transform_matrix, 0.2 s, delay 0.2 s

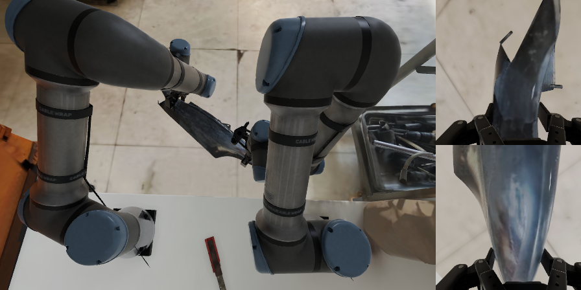R 319 -129 71, 0 0 -100, 82 -57 0, 71. L 554 220 93, -26 18 -95, 77 -55 -32, 69. Camera 56 4 1019, 31 2 -95, 4 -100 0
right matrix: 0.573 0.819 -0.003 0.319 0.819 -0.573 0.001 -0.129 0.000 -0.003 -1.000 0.071; gripper: 0.071
left matrix: 0.580 0.772 -0.261 0.554 0.814 -0.552 0.178 0.220 -0.006 -0.316 -0.949 0.093; gripper: 0.069

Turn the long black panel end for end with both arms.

right matrix: 0.653 0.758 -0.003 0.318 0.758 -0.653 0.001 -0.115 -0.001 -0.002 -1.000 0.070; gripper: 0.031
left matrix: 0.660 0.712 -0.238 0.587 0.751 -0.627 0.205 0.206 -0.003 -0.315 -0.949 0.093; gripper: 0.030
